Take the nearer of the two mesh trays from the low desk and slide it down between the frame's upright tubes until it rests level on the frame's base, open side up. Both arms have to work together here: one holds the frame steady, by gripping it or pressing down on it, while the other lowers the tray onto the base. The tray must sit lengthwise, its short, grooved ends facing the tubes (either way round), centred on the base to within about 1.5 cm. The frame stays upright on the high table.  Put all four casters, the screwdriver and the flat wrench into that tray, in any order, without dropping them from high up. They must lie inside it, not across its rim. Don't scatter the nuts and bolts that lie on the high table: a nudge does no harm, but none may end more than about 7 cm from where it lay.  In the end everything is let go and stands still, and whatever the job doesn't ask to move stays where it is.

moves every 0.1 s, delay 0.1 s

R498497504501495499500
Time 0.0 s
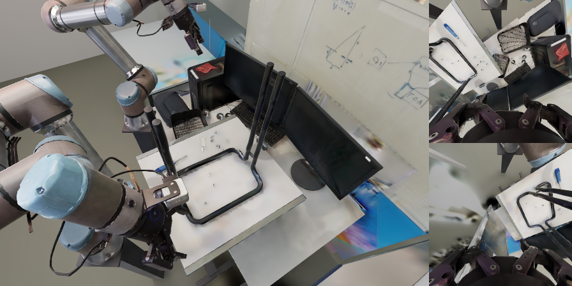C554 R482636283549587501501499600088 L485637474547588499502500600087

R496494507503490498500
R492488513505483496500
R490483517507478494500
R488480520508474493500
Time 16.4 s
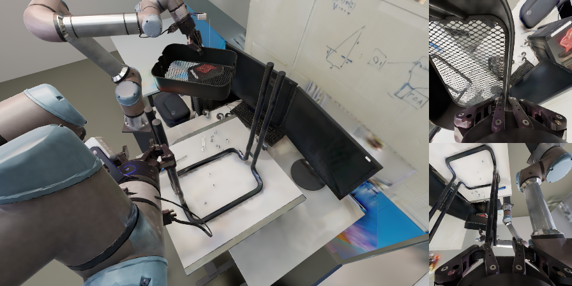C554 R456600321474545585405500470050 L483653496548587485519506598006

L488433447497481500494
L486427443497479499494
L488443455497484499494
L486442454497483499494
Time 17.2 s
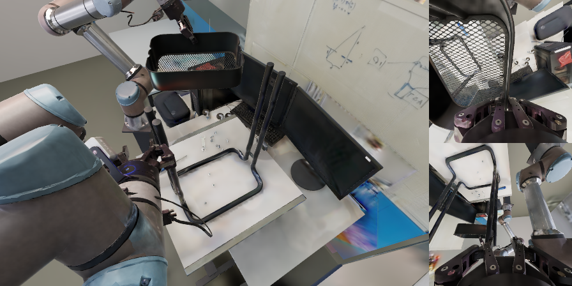C554 R456600321474545585405500470050 L476624471550587496489510599006

L481443455497484499494
L480442453497483499494
L477436447497482499494
L475432442497480499494
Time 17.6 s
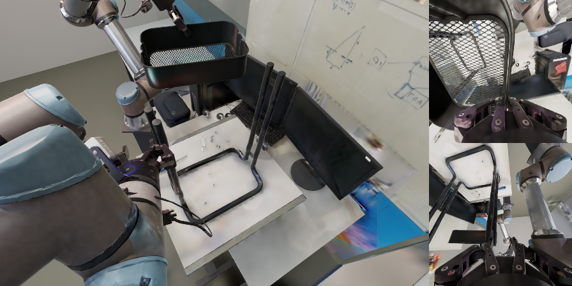C554 R456600321474545585405500470050 L471610460550587501475513596006

L481446454498485499494
L481445453498485498494
L481444450498484498494
L481445450498484499494
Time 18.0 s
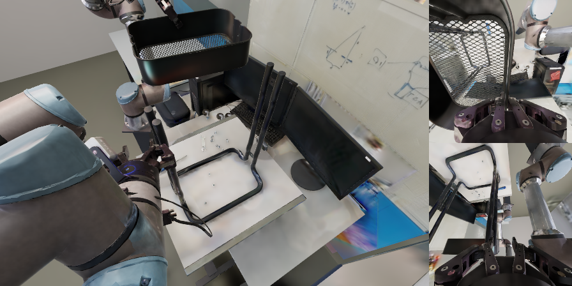C554 R456600321474545585405500470050 L466596448549587507462515591006

L481447451498485499494
L486461463499489499494
L491474475499493499494
L495486486500496499494
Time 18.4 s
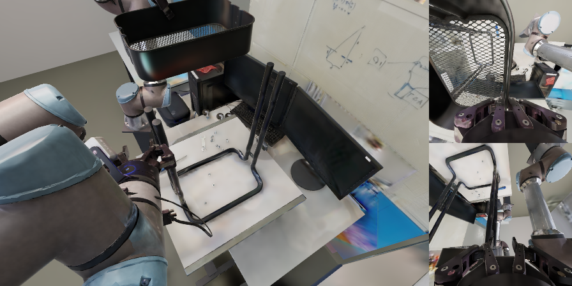C554 R456600321474545585405500470050 L462585437549587511452516586006

L498493492
L500497496
L501498497
L501499498
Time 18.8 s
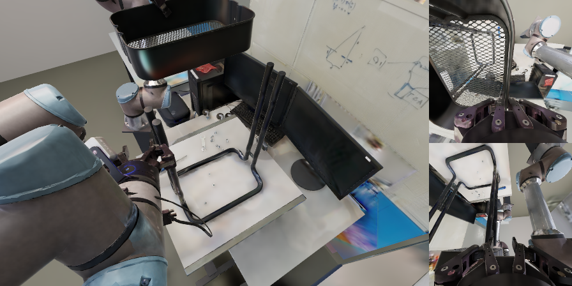C554 R456600321474545585405500470050 L461583436549586512451516586006

hold
hold
hold
hold
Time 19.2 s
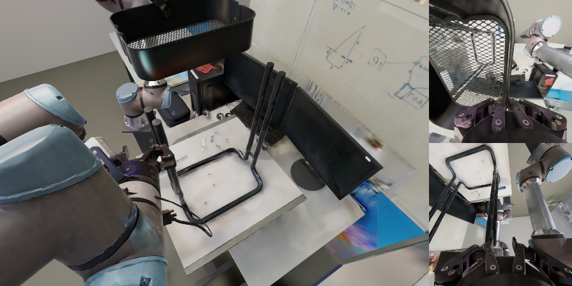C554 R456600321474545585405500470050 L462583435549586512451516586006

hold
L503498491
L512494465
L528491430
L549491397
L545493410
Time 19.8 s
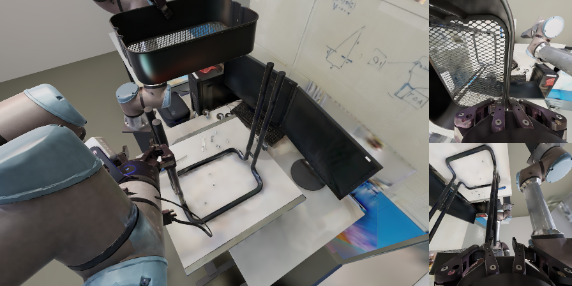C554 R456600321474545585405500470050 L465581425549586512451516586006

L560499401
L567505406
L563508420
L549508442
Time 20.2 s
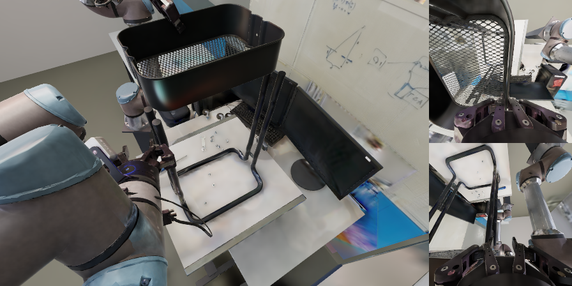C554 R456600321474545585405500470050 L479581401549586512451516586006

L532506464
L518503481
L508501491
L504500496
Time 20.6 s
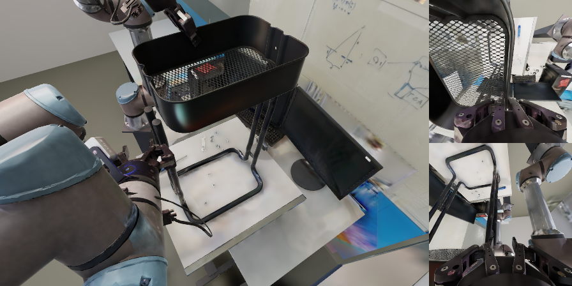C554 R456600321474545585405500470050 L487583393549586512451516586006

L501500498
hold
hold
hold
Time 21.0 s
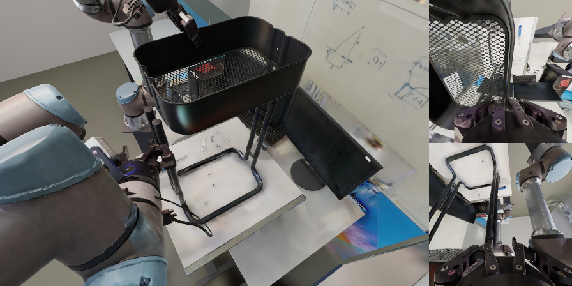C554 R456600321474545585405500470050 L488583392549586512451516586006

hold
L499504501
L500508501
L500514501501500501494
L500518501
L500521500502500502494
L500523500503500502494
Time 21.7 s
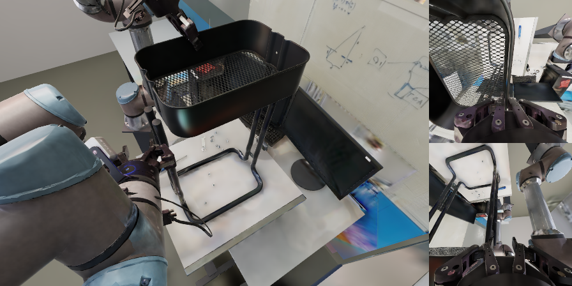C554 R456600321474545585405500470050 L488586392549586512451515586006

L500524500503500502494
L500525500503500502494
L500525500503500502494
L500519500503500502494
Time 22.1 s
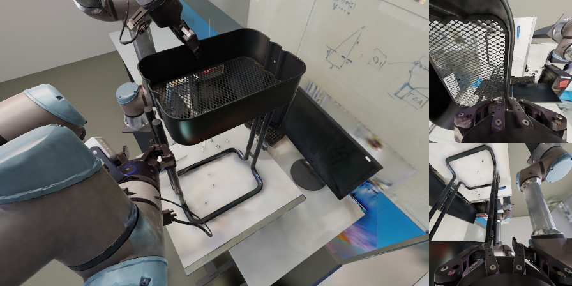C554 R456600321474545585405500470050 L488592392547587515450512586006

L500519500
L500520501
L500522501
L500523501
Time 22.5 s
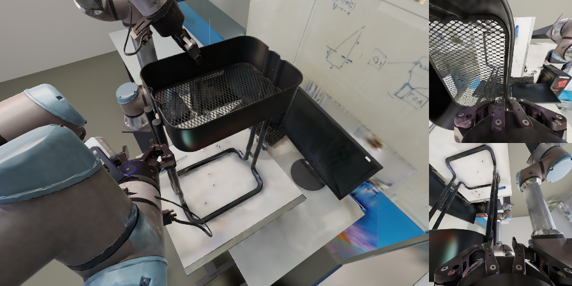C554 R456600321474545585405500470050 L488597392546587516450510586006

L500524501
L500525501
L500525501
L500525501
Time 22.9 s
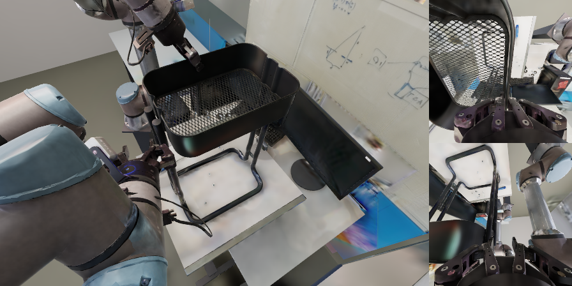C554 R456600321474545585405500470050 L488602392546587516450510586006

L500520501
R503500503 L500520501
R505501506 L499521502
R507501508 L499522502
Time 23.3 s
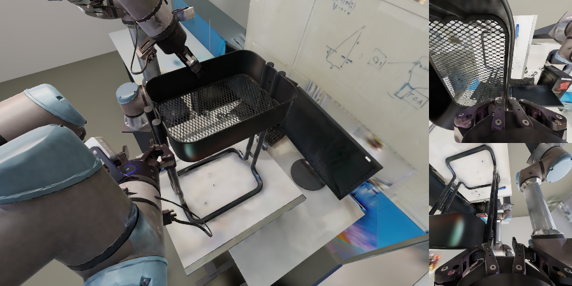C554 R456600322473545585405500470050 L488607392546587516450510586006

R509502510 L499524502
R509502510 L500524501
R510502511 L500525501
R510503511 L500525501
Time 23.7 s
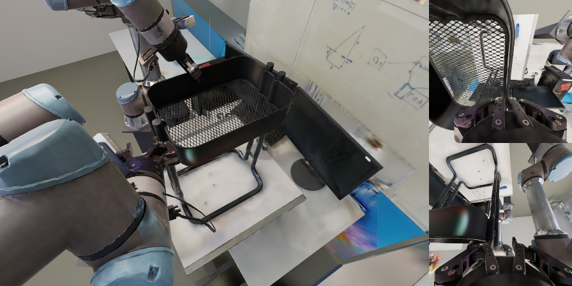C554 R458601324474545585405500470050 L488613392546587516450510586006

R510503511 L500525501
R508502509 L499520501
R508502509 L499520501
R508502510 L499521501
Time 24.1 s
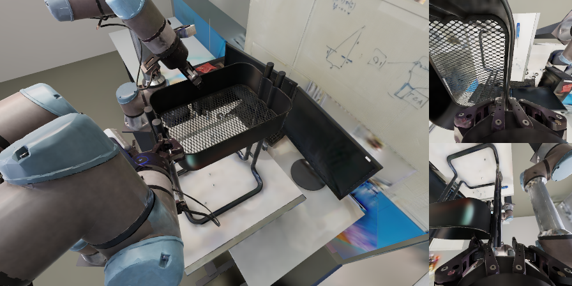C554 R460601326474545585405500470050 L488619392546587516450510586006

R509502510 L499522501
R510503511 L500524501
R510503511 L500525500
R510503511 L500525500
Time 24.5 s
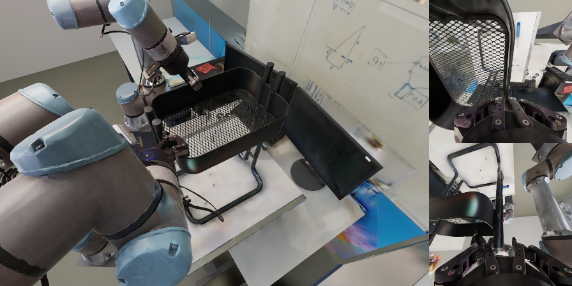C554 R462602329474545585405500470050 L488624392546587516450510586006

R510503511 L499525501
R510503511 L499525501
R508502509 L499520501
R505503510500500500495 L499520501
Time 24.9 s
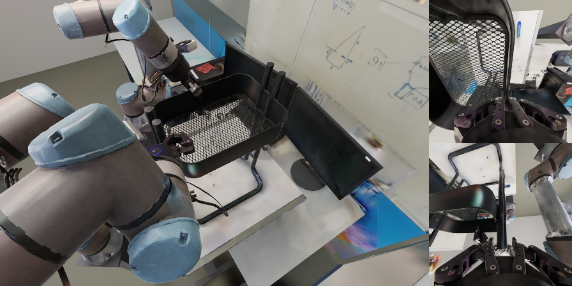C554 R464602331474545585405500470050 L487630392546587516450510586006

R502505511500500500495 L499521500
R499506512500500500495 L499522500
R497506513 L499524500
R496507513 L500524501
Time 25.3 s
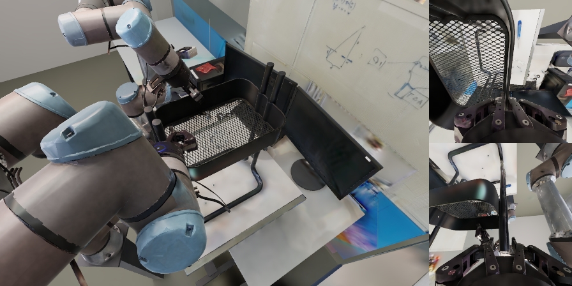C554 R465603334473545585405500470045 L487635392546587516450510586006

R496507513 L500525501
R496507513 L500525501
R496507514 L500525501
R497505511 L499520501
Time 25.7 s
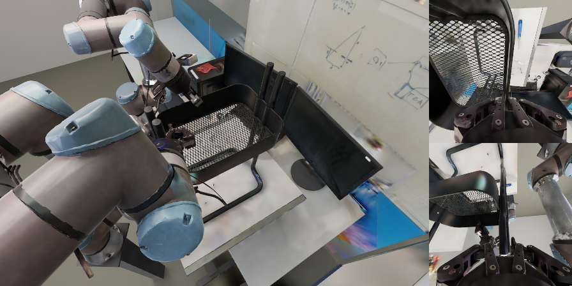C554 R464605337473545585405500470045 L487641392546587516450510586006

R497504508500500500460 L499520501
R498502505500500500460 L499521501
R499501503500500500460 L499522501
R499501502 L499524501
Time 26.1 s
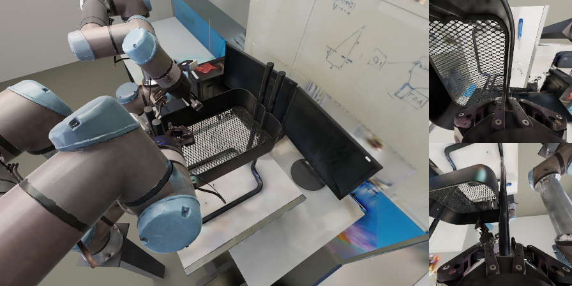C554 R463606339473545585405500470038 L487645392546587516450510586006

R500500501500500500463 L500525501
R500500501500500500477 L500525501
R500500501500500500477 L500525500
R500500500500500500477 L500525501
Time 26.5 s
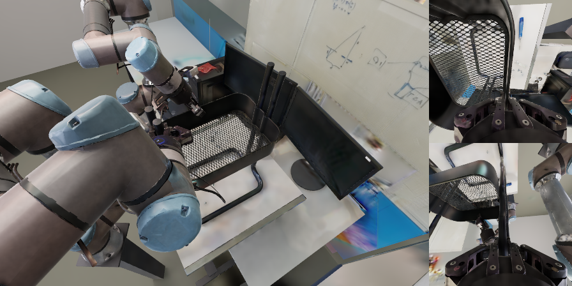C554 R463606339474545585405500470023 L487651392546587516450510586006

L499520501
L499520501
L499521501
L499522501
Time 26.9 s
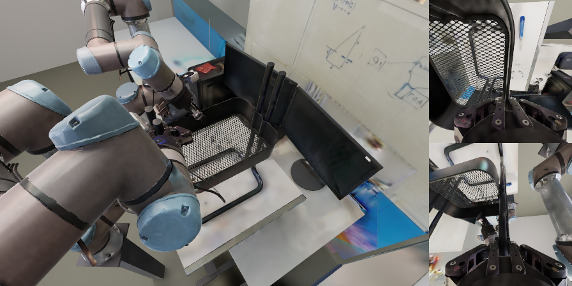C554 R463606339474545585405500470023 L487656392546587516450510586006

L499524500
L499525500
L500525500
L500526500
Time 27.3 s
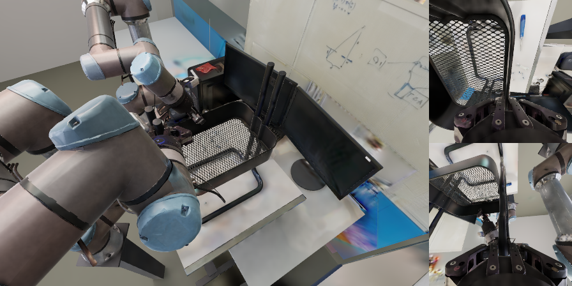C554 R463606339474545585405500470023 L487662392546587516450510586006

L500526500
L500521501
L499521501
L499522501
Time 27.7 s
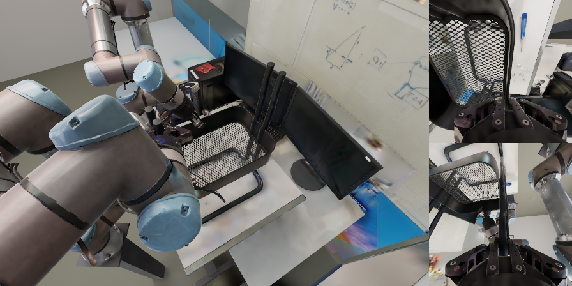C554 R463606339474545585405500470023 L487667392546587516450510586006

L499523501
L499525501
L500526500
L500526500
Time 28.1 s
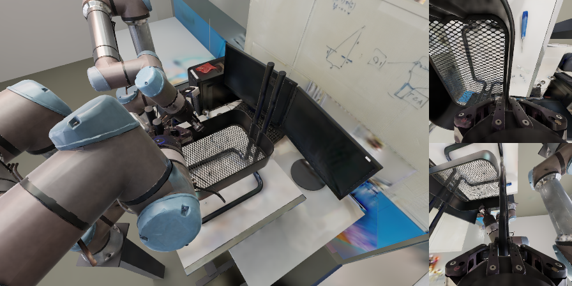C554 R463606339474545585405500470023 L487673392546587516450510586006

L500526500
L499526501
L499521501
L499521501
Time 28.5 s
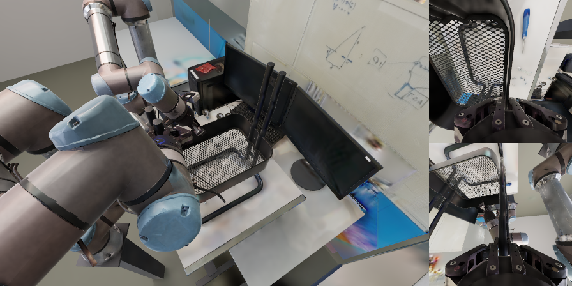C554 R463606339474545585405500470023 L487678392546587516450510586006

L499522501
L499523500
L500525500
L500525500
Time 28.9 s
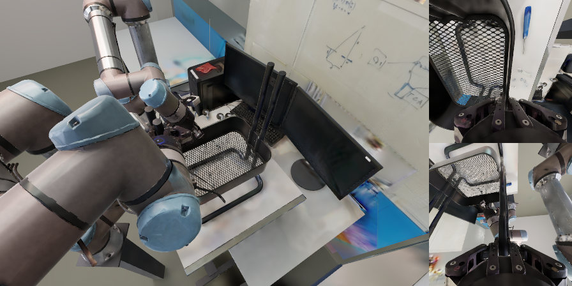C554 R463606339474545585405500470023 L487683392546587516450510586006

L500526501
L499526501
L499526501
L499521501
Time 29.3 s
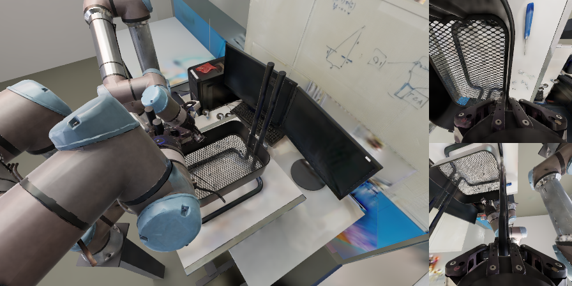C554 R463606339474545585405500470023 L487689392546587516450510586006

L499521501
L499522501
L500523501
L500525500
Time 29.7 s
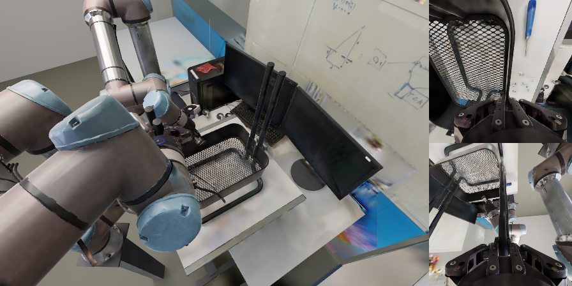C554 R463606339474545585405500470023 L487694392546587516450510586006

L500525500
L499526501
L499526501
L499526501
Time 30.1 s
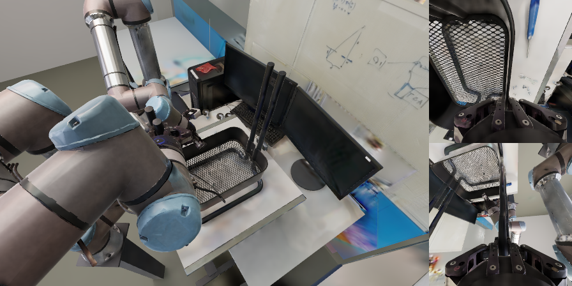C554 R463606339474545585405500470023 L487700392546587516450510586006

L499521501
L499520501
L499519501
L499519501
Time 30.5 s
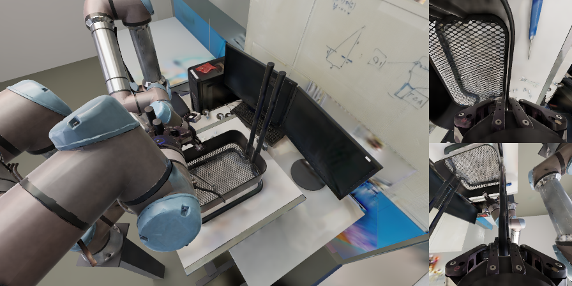C554 R463606339474545585405500470023 L487705392546587516450510586006

L500518501
L500517501
L500516501
L499514501
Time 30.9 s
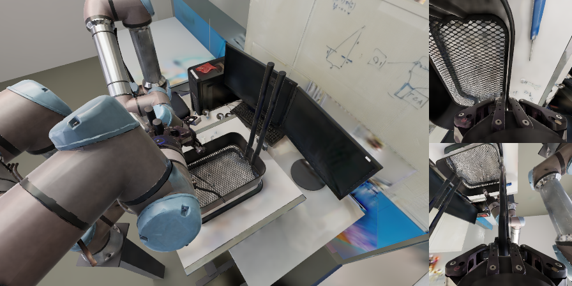C554 R463606339474545585405500470023 L487709392546587516450510586006

L499513501
L499512501
L499511501
L499510501
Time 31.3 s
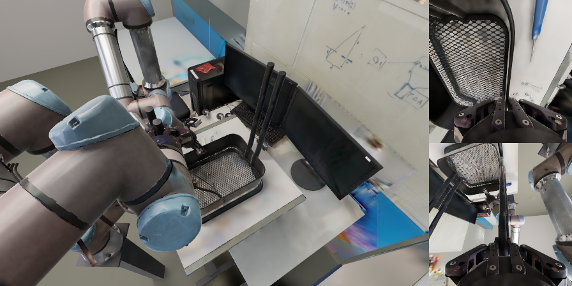C554 R463606339474545585405500470023 L487712392546587516450510586006

L500509501
L500508501
L500507501
L500507501
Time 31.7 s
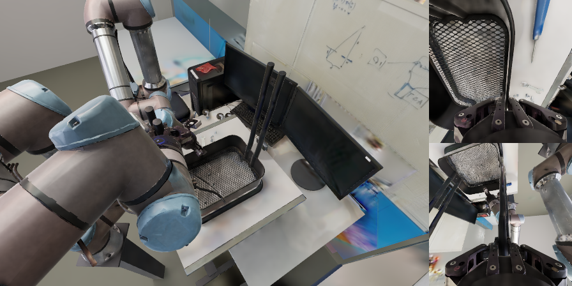C554 R463606339474545585405500470023 L487714392546587516450510586006

L499506501
L499506501
L499506501
L500506501
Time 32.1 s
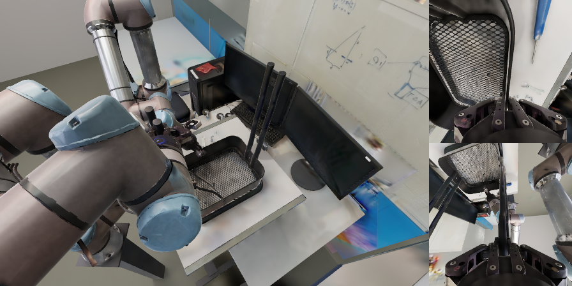C554 R463606339474545585405500470023 L487715392546587516450510586006

L500506501
L500505501
L499505501
L499505501
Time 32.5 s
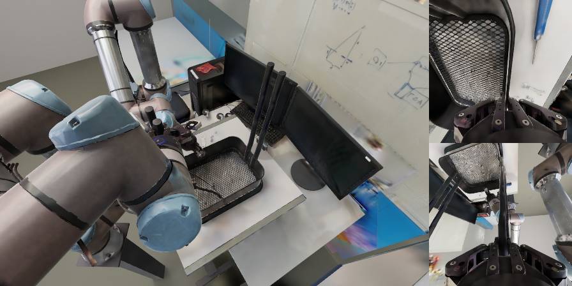C554 R463606339474545585405500470023 L487716392546587516450510586006

L499505501
L499505501
L500504501
L500503501
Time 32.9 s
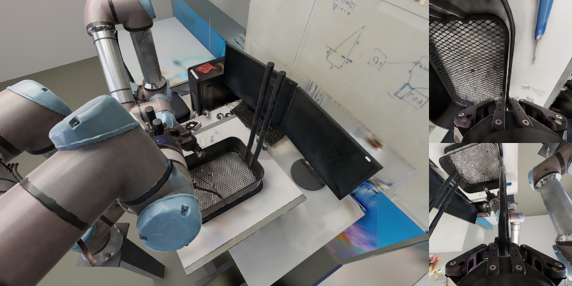C554 R463606339474545585405500470023 L487717392546587516450510586006

L500503501
L500502501
L500502501
L500501501
L500501502
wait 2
L500501501
L500502501
L500502500
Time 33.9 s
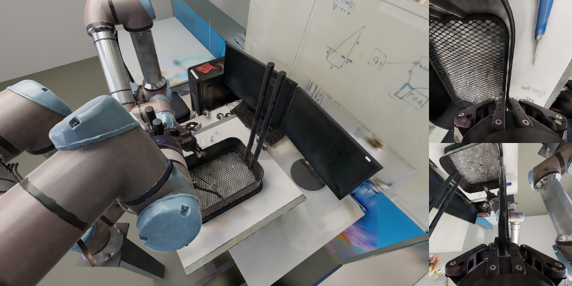C554 R463606339474545585405500470023 L487718392546587516450510586006

L500503500
L500503500
L500504500
L500504501
L499504501
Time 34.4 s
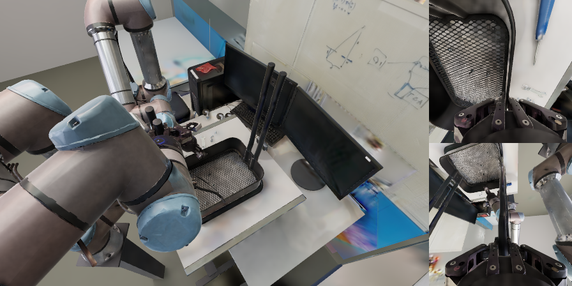C554 R463606339474545585405500470023 L487718392546587516450511586006

L499504501
L500500500
hold
hold
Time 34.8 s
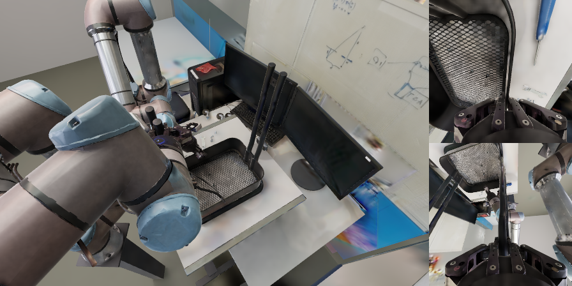C554 R463606339474545585405500470023 L487719392546587516450511586006

hold
hold
hold
R500500500500500500532 L500500500500500500525
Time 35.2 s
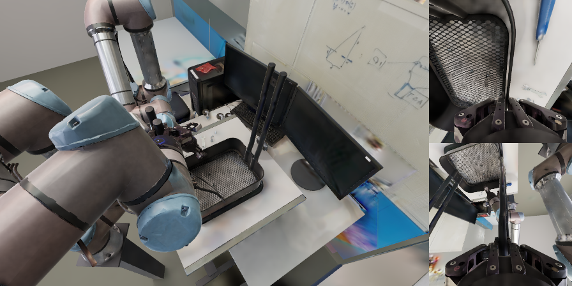C554 R463606339474545585405500470023 L487718392546587516450510586006

R500500500500500500532 L500500500500500500525
R500500500500500500532 L500500500499500500525
R500500500500500500532 L500500500499500500524
R501490496500500500531 L496488499499500500514
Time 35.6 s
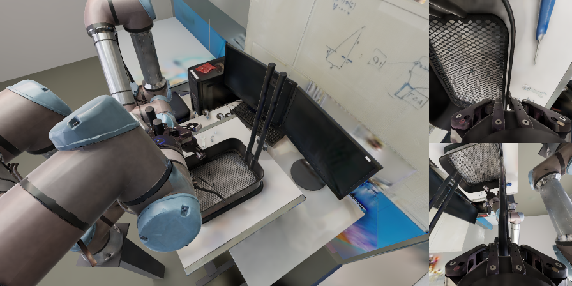C554 R463606339473546585405500470040 L487718392546587516450510586030

R503480491500500500515 L493476498
R504470486 L487458500
R506464483 L482444501
R506461481 L480442504
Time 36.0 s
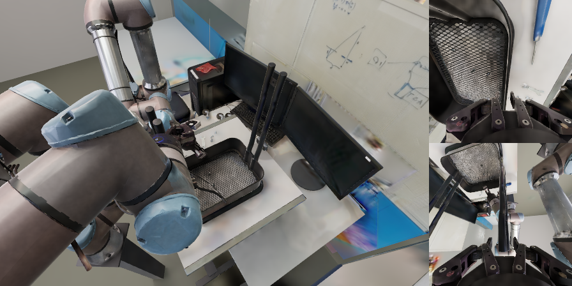C554 R464601337473546585405500470055 L485712392546587516450511586030

R507459481 L479445507
R505469485 L484460506
R504479490 L488474504
R502488494 L493485502
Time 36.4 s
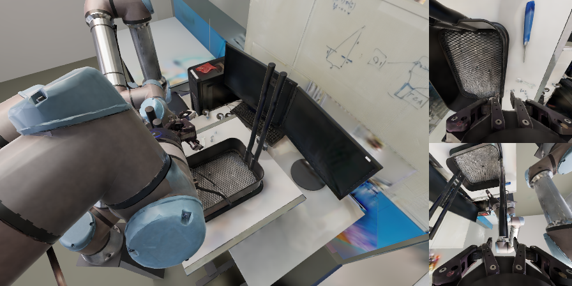C554 R465592332473546585405500470055 L481700393546587516450511586030

R501494497 L496493501
R501497498 L498496500
R501498499 L499498500
hold
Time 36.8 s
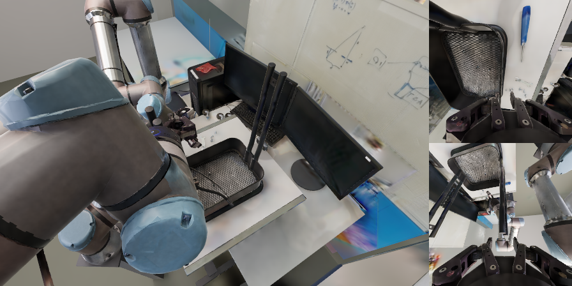C554 R465591332473546585405500470055 L480698393546587516450511586030

hold
L501505504498496502500
L504519517493484506500
L507535533485467513500
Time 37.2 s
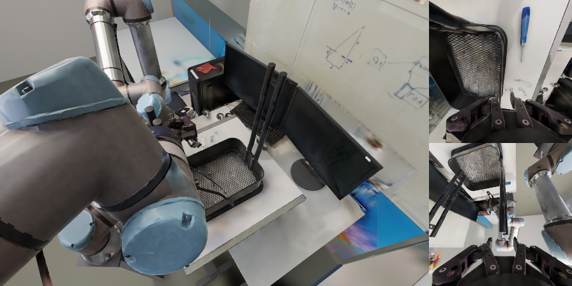C554 R466591332473546585405500470055 L480698394545588515449511585030

L508552550476449519500
L508562562469434524500
L507563566465425526500
L506556563464423526500
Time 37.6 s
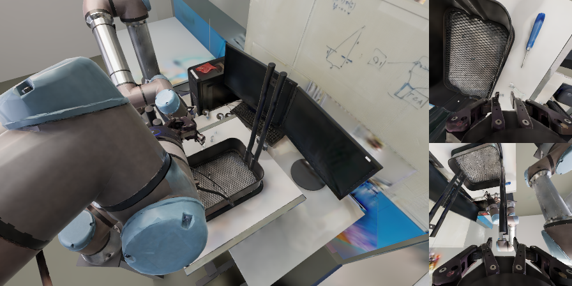C554 R466591332473546585405500470055 L482710406524596511416515552030

L505545554467429524500
L503532541473444519500
L502520527482462513500
L501512517489478507500
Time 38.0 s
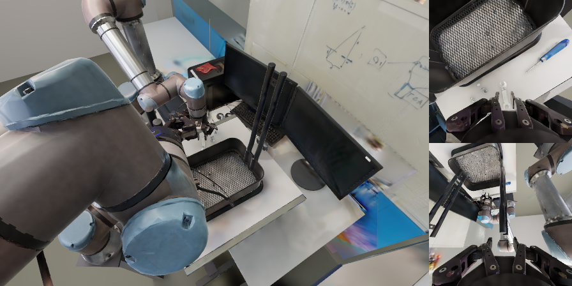C554 R466591332473545585405500470055 L483720418504600493400504497030

L501506509495488504500
L500504505498495502500
L500503503
L500502502
